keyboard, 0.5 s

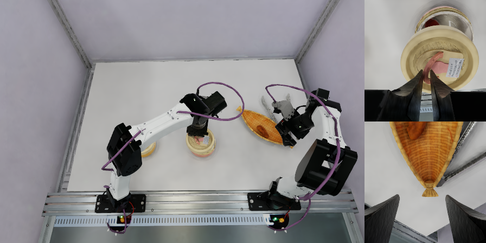R 422 871 411, -22 96 20, 74 3 67, 70. L 36 835 410, 1 95 32, 99 3 -15, 10. Camera 968, -2 87 49, 100 2 0

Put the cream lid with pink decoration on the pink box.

R> a1 L> d8 f22 w5 x10
